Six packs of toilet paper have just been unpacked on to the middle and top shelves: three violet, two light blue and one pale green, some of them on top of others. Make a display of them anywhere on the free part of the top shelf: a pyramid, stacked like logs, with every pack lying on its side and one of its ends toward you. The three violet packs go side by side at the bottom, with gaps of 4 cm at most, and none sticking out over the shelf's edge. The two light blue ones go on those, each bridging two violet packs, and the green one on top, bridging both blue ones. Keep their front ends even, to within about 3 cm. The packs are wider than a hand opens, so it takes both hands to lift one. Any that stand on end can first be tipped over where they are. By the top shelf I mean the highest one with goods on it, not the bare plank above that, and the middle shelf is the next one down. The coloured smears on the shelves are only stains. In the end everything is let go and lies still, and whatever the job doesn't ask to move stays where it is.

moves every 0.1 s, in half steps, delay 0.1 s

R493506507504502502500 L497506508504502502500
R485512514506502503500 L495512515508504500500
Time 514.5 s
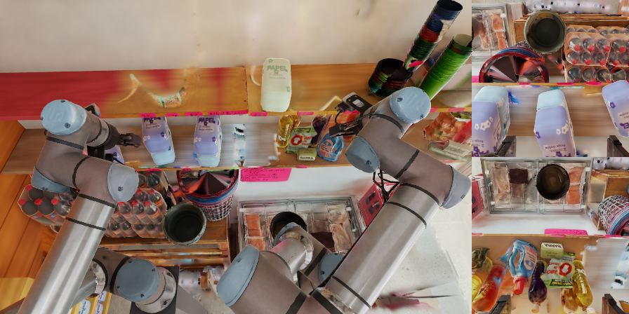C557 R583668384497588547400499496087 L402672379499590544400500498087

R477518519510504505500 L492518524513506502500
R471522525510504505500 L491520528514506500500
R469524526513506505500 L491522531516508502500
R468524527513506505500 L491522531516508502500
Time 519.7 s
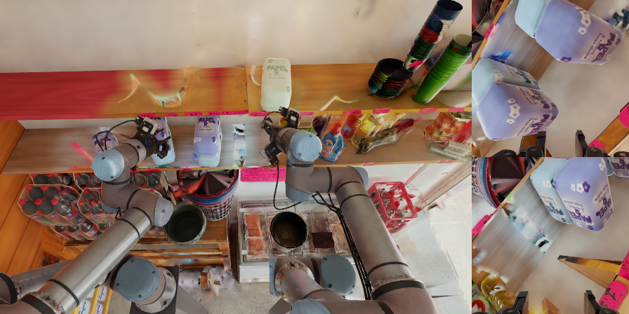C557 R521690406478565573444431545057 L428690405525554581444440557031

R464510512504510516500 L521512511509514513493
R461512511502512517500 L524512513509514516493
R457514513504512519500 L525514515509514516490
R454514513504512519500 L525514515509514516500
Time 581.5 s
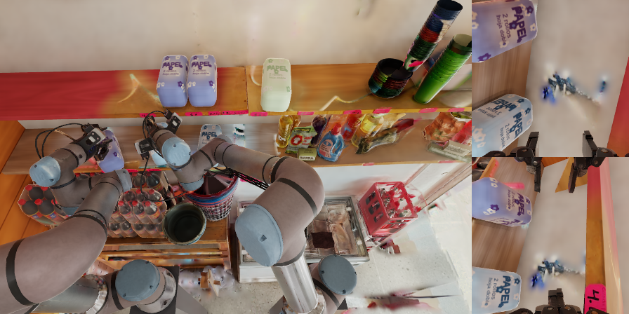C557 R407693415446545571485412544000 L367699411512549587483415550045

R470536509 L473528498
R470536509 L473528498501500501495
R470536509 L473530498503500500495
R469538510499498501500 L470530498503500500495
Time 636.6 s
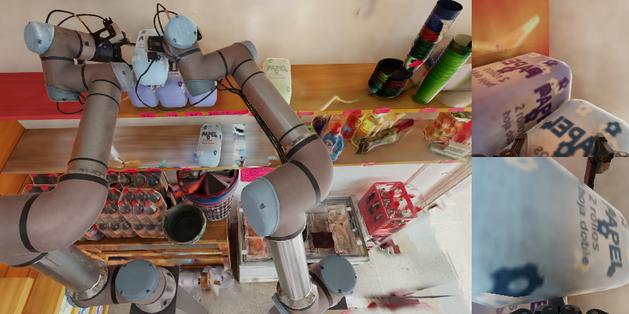C557 R435642453468567567498429570000 L405641453544562565497428570068

R493500496 L510508502
R493500496 L508508500
R493500496 L508508500
R493502496 L508508500
R499500496 L501508501
R506500495 L494508500
R509494486 L493502490
R512488475 L489496480
R514468445 L490476449
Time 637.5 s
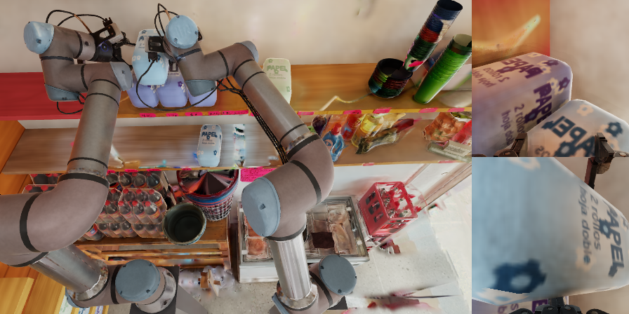C557 R435642453467567566498430571000 L405642453545562564498429570068

R514448418 L491456420
R512434393 L494440394
R511426377 L497432380
R510422370 L497426371
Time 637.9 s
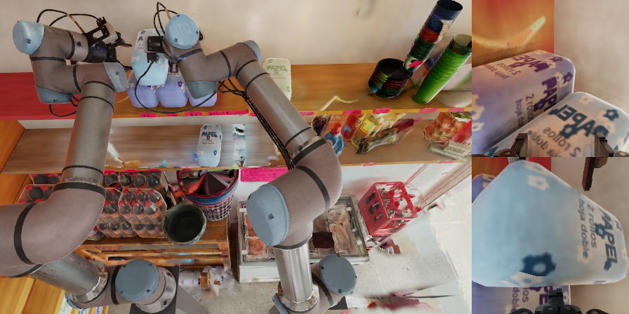C557 R436637445467567566498429571000 L404637445545562564498429570068

R511420366 L497424368
R508438397 L498444398
R507458428 L499462429
R504476458 L500482459
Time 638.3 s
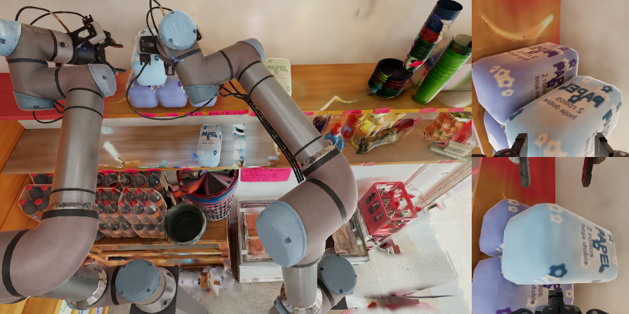C557 R437627429467567566498429571000 L403627429545562564498429570068

R504488477 L499492479
R503494489 L499498490
R502496493 L500500494
R502498496
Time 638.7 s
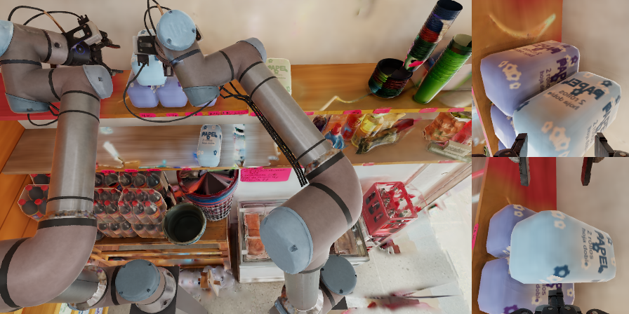C557 R438626427467567566498429571000 L403626427545562564498429570068

hold
hold
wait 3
R500512497 L500512497501500501494
R502522493501500499500 L502522490503498500494
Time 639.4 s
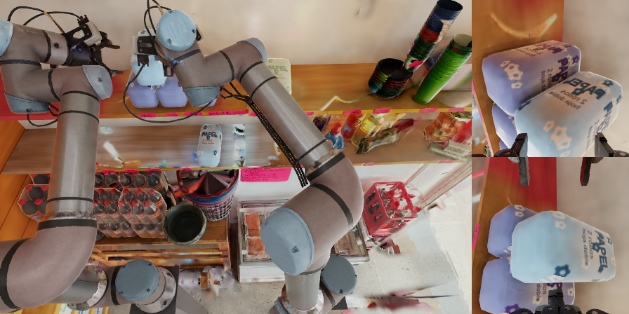C557 R438626426467567566498429571000 L403626426545562564498429571068

R503532489504498499500 L503532486504498502494
R503536483 L502536482
R505540482 L503540480504498502500
R505542482506498500500 L502542479
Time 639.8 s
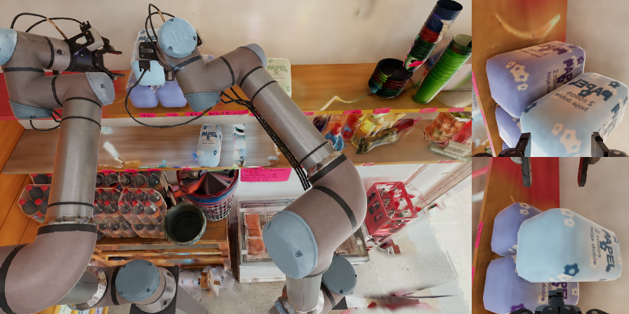C557 R438629425467567567498429570000 L404630425545562565498428570061

R505542482 L504542477504496502500
R505540482506498500500 L503540480504496502500
R506540483506498500514 L505540482504496502492
R509542483504498502508 L506540483504496502492
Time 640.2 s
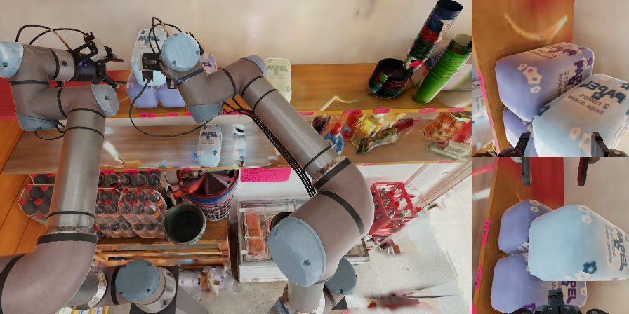C557 R439635422467565568497427569000 L404636422543561567497427568061

R510542485503498500508 L508542485504498502492
R512544486503498500508 L508542485
R512544486 L510544485503498503500
R513544488 L510544485
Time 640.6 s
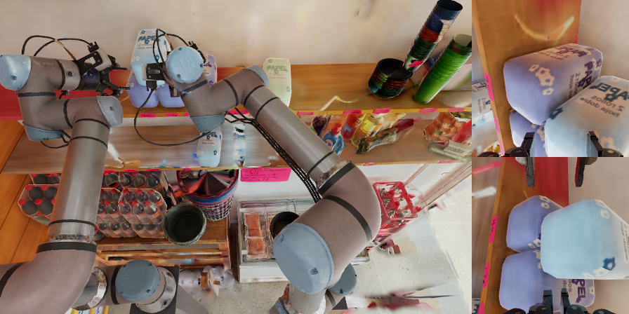C557 R440640421466564569497426568008 L405641420542560568497426567054

R513544488 L510544485503496503500
R513542488503500500500 L509540486
R514542489504500502508 L509540489503496503491
R516542491504500502508 L510540490503498503491
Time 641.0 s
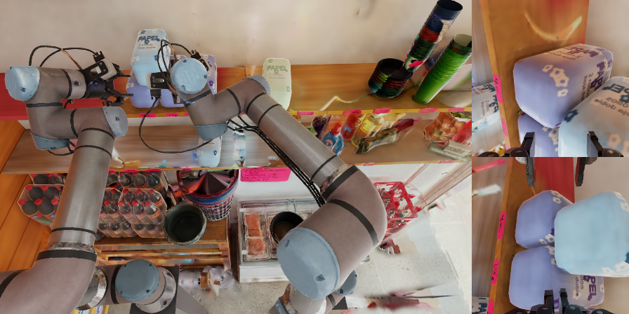C557 R441645419466564569497426567008 L406645419541560569497426567054

R517542492501500501508 L512542492503498503491
R519542494501500501508 L513542493
R519544494 L514542492501498504494
R519544494 L516542493
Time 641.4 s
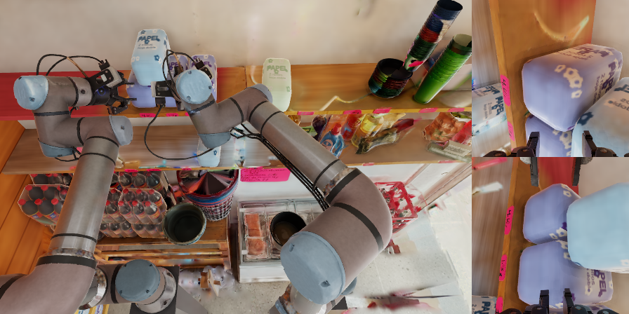C557 R444651418466563569497425567016 L408651417540560570497425566045

R519544494 L516542493
R519544494503502500500 L514542495501498504500
R519544494503502500508 L514542495503498503491
R519544494503502500508 L513542493503498503491
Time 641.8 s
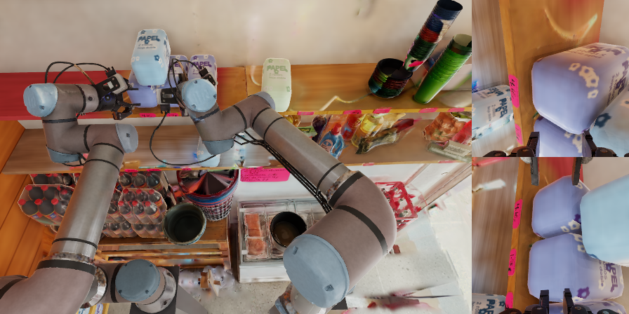C557 R446656417466563570498425566016 L410656417538560570498425566045

R520544495503502500508 L513542493503498503491
R521544494501502501508 L514542492
R521544494 L516542493503498503495
R520544492 L516544493
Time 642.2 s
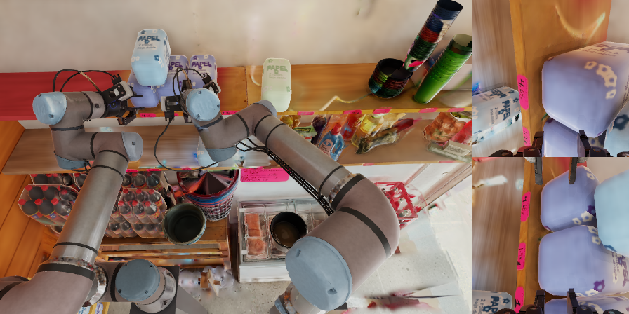C557 R448662416466562571498425566024 L412662416537560571498424565036

R519544494501500501500 L516544493503498503500
R519542494 L514542495
R519542494503500500508 L514540495501498504491
R519542494503500500508 L514540495501498504491
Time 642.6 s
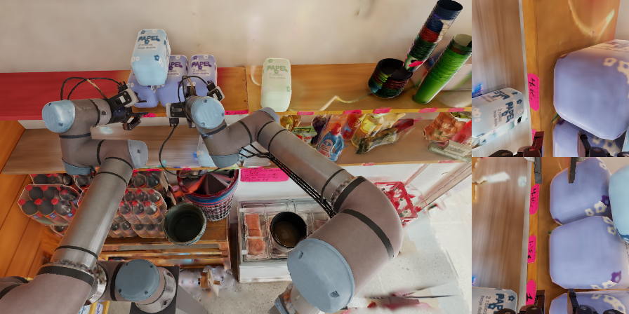C557 R451667415466562571499424565024 L413667415536560571499424565036

R519542494503502500508 L514542495501498504491
R519542494503502500508 L514542495
R520544495 L514542495503498503495
R520544495 L514542495
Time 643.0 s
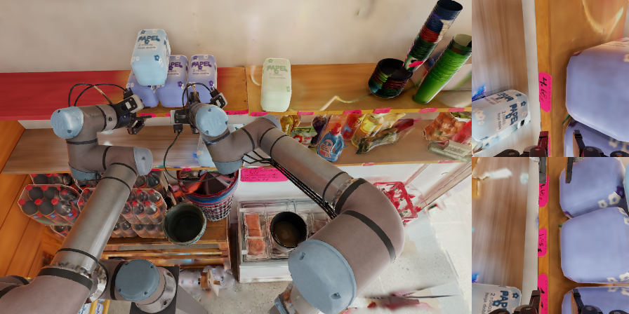C557 R452672415466561572499424565032 L415672414535560572499424565026

R520544495503502500500 L514542495
R519542496 L513540496503498503500
R519542496503502500508 L514540498503498503491
R519542496503502500508 L513542499503498503491
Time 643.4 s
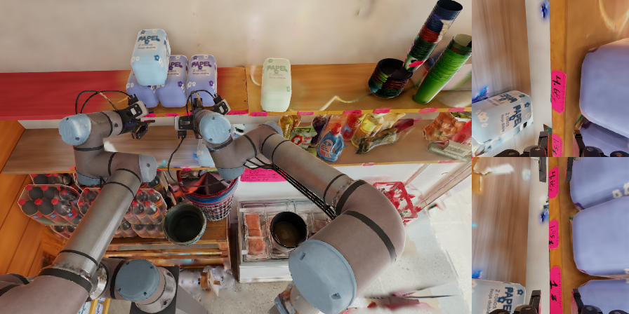C557 R455677414467561572500423564032 L417677414534560572500423564026

R518544499501502501508 L514542500503498503491
R518544499501502501508 L514544500
R518546499 L516546502503498503494
R518548499 L516546502
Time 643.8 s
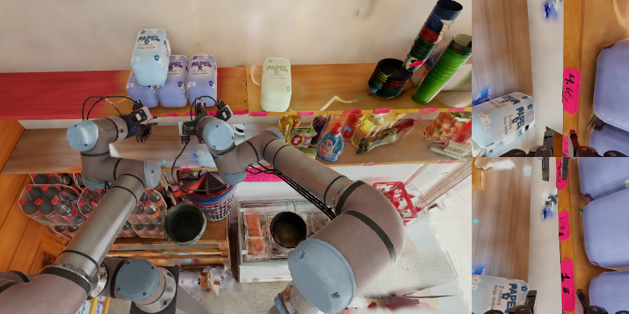C557 R457682413467560573501423563040 L418682414533560573500422563018

R518548499503502500500 L517546501
R518546499 L514544500501500504500
R517546501503502500507 L516544502501500504492
R518546502503502500507 L514544503501500504492
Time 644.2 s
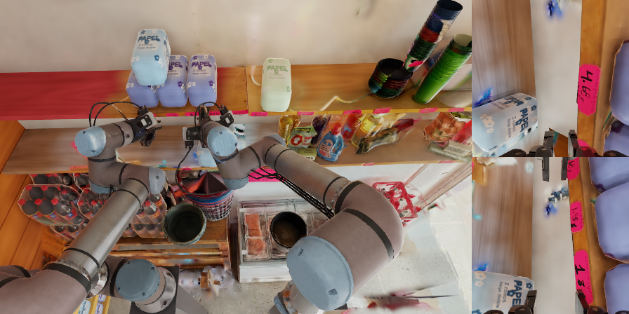C557 R459688413468559574501422563040 L421688414532559574501422562017

R518548505501500501507 L514544506501498504492
R520548506501500501507 L515544508
R518548508 L515546508501498501495
R518548508 L517546509
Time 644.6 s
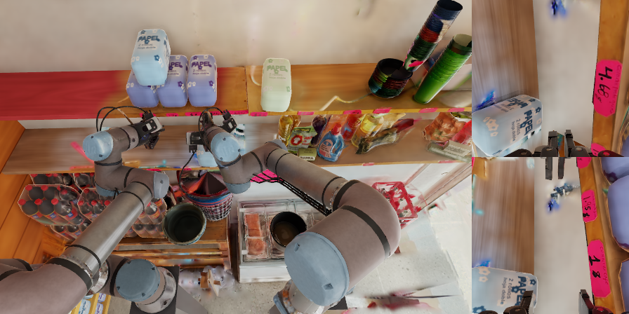C557 R461693413468558575502422562047 L422692414530559574502422562009

R518548508 L517546509501498501500
R517544506 L514542509
R517544509500502500505 L514542509500498503494
R517544512500502500505 L514542512500498503494
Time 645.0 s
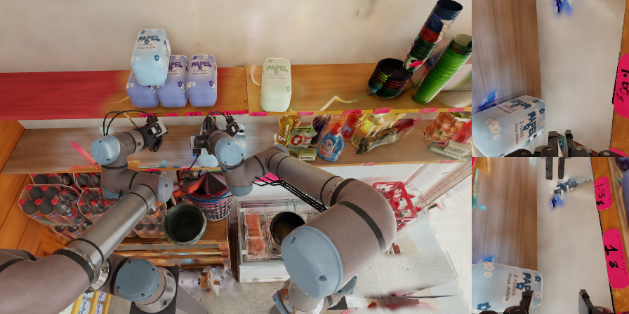C557 R463698414467558575502422562047 L424698415530559575502421562009

R518544513500502500505 L515542513500498503495
R518544516500500500505 L515542516
R518546516 L515544516
R518546516 L515544516501498501500
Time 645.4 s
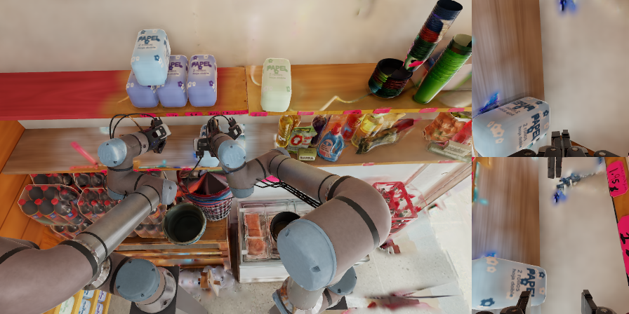C557 R466704416468558575503422562052 L426703417528560575502421562003

R518546516 L515544516
R517544515 L514542515
R515544516 L515542516500498503490
R516544518 L515542516
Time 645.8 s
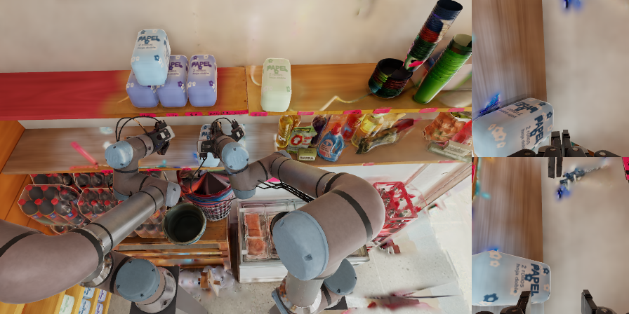C557 R468708417468558575503422562052 L428708419528559575502421561004

R516544518 L515542516
R516544518 L516544518
R518544519 L516544518
R518546519 L516544518501498501500
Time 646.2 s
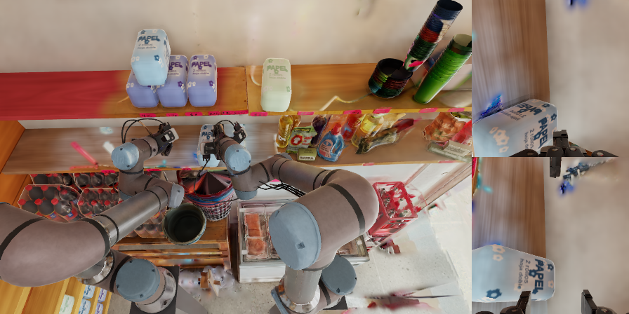C557 R470714420468558575503422562052 L430714421527560575503421561000

R518546519 L516544518
R516544518 L515542516
R516544518 L515542516
R517544515 L515542516
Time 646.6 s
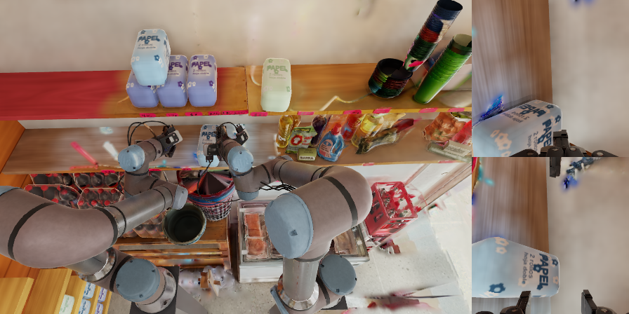C557 R472719422468558575503422562052 L432718422526560576503421561000

R517544515 L515542516
R517544515 L515542516
R517542515 L517540515
R515540513 L515538513
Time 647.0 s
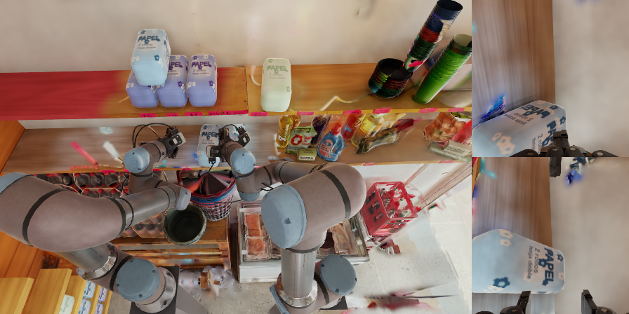C557 R474724424468558575503422562052 L434724425526559576503421561000

R514536515 L515536513
R512534513 L512534513
R511530512 L511530512
R510528510 L510526510
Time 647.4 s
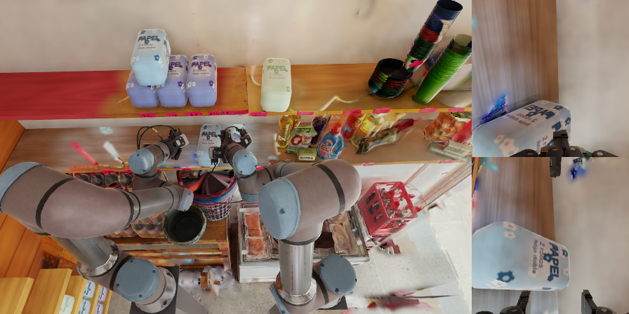C557 R475728425468558575503422562052 L435727426526560576503421561000

R508524509 L508520509
R507522507 L508518509
R507520507 L507516507
R507518507 L507516507
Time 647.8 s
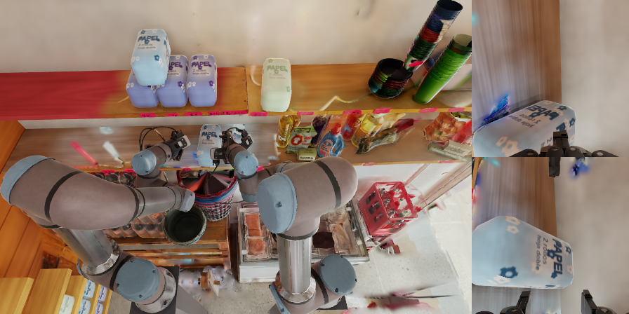C557 R476731426468558575503422562052 L436730427526560576503421561000

R505516506 L507514507
R505516506 L505514509
R505514506 L505512509
R504514504 L504510507
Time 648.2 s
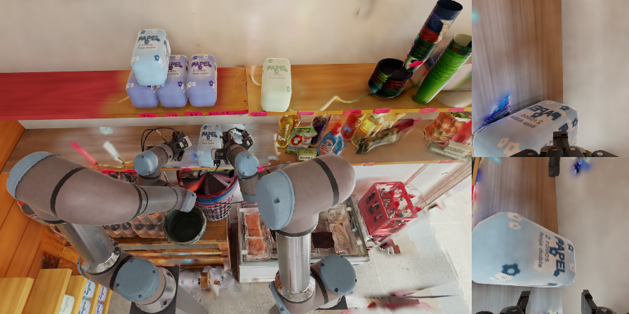C557 R477733427468558575503422562052 L437732427526560576503421561000

R504512504 L504510507
R504512504 L504508504
R504512504 L504508504
R504510504 L504506504
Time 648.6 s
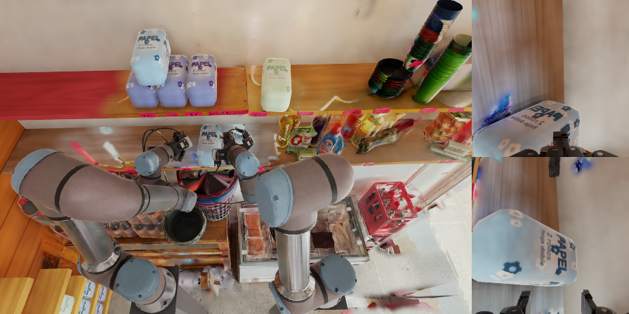C557 R478734427468558575503422562052 L437734428526560576503421561000

R503510503 L504506504
R503510503 L503506506
R503510503 L503506506
R503510503 L503506506
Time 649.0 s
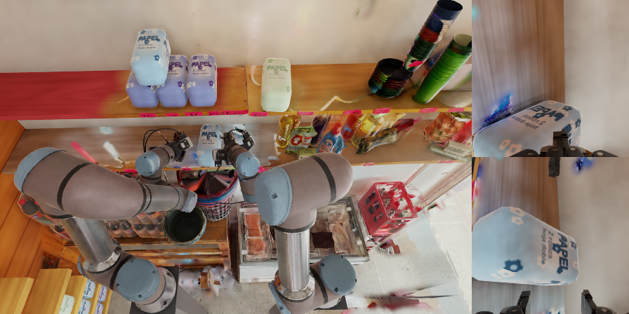C557 R478735427468558575503422562052 L438734428526560576503421561000

R503510503 L503506506
R503510503 L504506504
R503510503 L504506504
R503508503 L504506504
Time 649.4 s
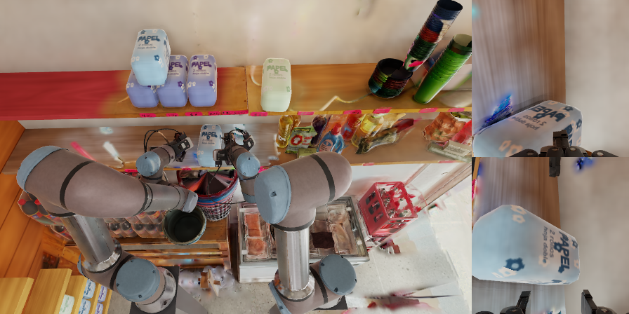C557 R478736428468558575503422562052 L438735428526560576503421561000

R503506503 L501504504
R501504501 L501502504
R501504501
hold
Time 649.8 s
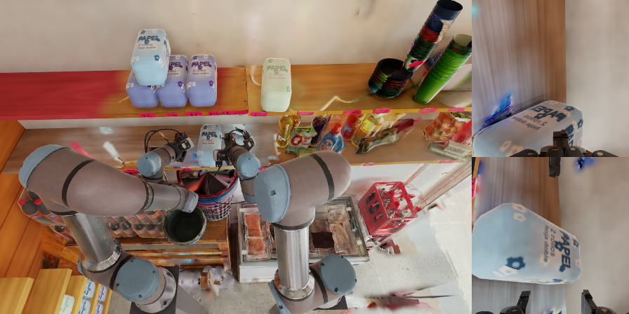C557 R479736428468558575503422562052 L438736429526560576503421561000

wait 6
R500508506 L503510506
R500518511 L504520513
R499528520 L504530519
R498534524 L505536523
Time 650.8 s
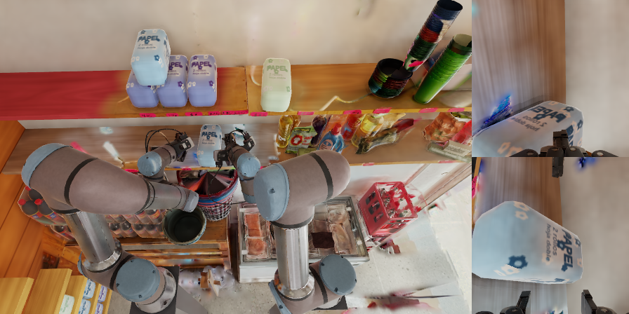C557 R479738429468558575503422562052 L439737430526559576503421561000

R498528521 L504530519
R499530523 L505532520
R498532524 L505534520
R499534525 L505536523
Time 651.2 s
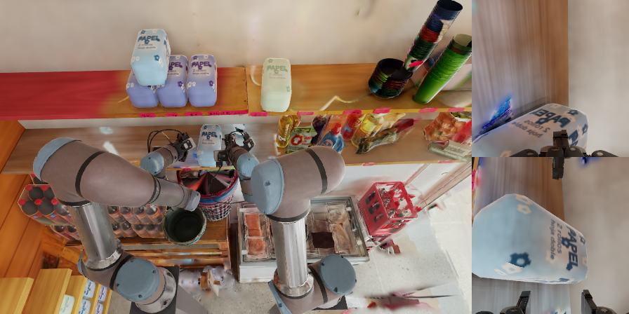C557 R479742431468558575503422562052 L439741433526559576503421561000

R498536527 L506540524
R499530523 L505532520
R498530524 L505532520
R498532524 L506534521
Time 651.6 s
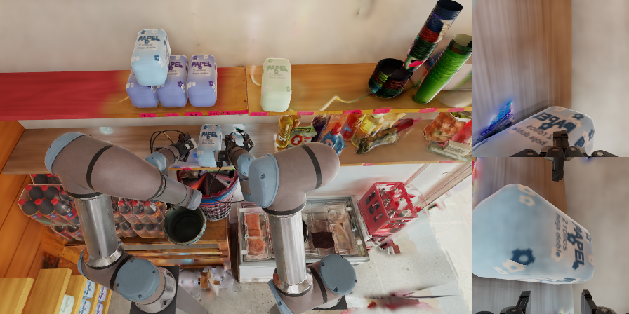C557 R478746434468558575503422562052 L440745435526559576503421561000

R496534525 L506536524
R495536527 L506538524
R496530523 L505532520
R496530523 L505532520
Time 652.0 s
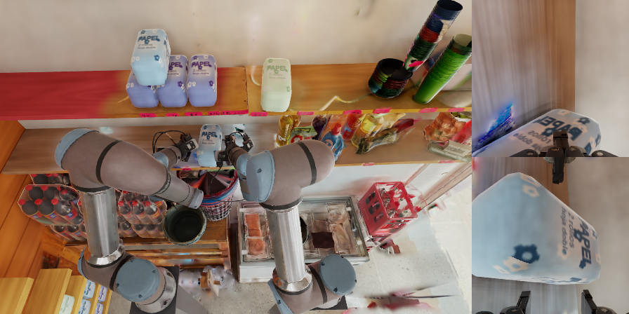C557 R478750437468558575503422562052 L441749438526559576503421561000

R496530523 L505532520
R496530523 L505532520
R498530521 L505532520
R498528521 L505530517
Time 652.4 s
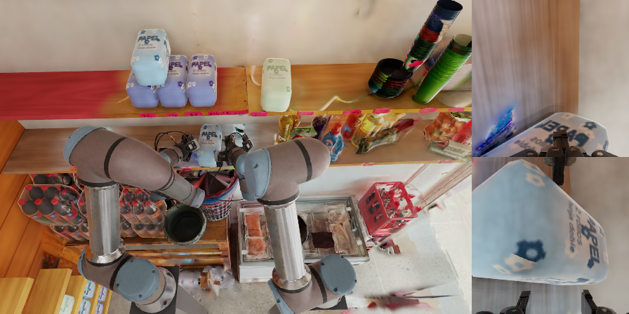C557 R478754439468558575503422562052 L441753440526559576503421561000

R498524518 L504524516
R497522517 L505522514
R497520517 L504520513
R497518514 L505520511
